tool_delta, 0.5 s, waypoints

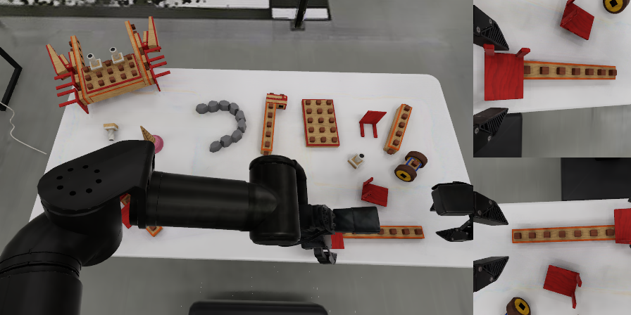R 452 620 109, 0 100 0, 1 0 100, 45. L 230 708 86, 50 87 -2, -1 -1 -100, 79. Camera 740, 0 92 39, 100 0 0

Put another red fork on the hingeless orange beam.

R501501499500501500501 L503496474502501501501
